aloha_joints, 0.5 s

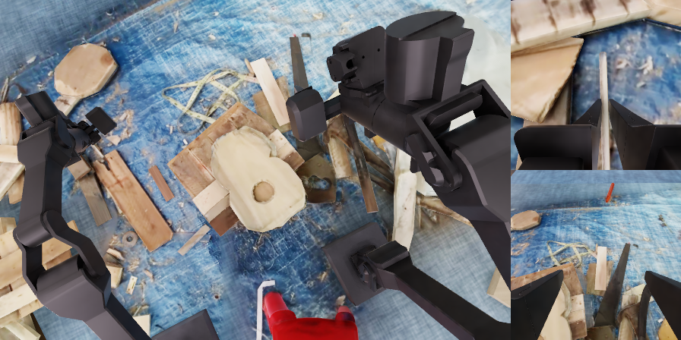R joints -1 69 73 -45 -1 0, 349 -231 326, 76 2 -66, 1 -100 -2, 86. L joints 2 150 122 -35 -6 -13, 598 268 15, 44 13 -89, 27 -96 0, 6. Camera 203 -36 719, 16 -9 -98, -45 -90 0
[0.032, 2.617, 2.126, -0.618, -0.113, -0.222, 0.07, -0.010, 1.213, 1.281, -0.783, -0.026, 0.002, 1.00]

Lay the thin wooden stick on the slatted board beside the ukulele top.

[-0.007, 2.406, 1.906, -0.620, -0.116, -0.227, 0.00, -0.010, 1.213, 1.281, -0.783, -0.026, 0.002, 1.00]
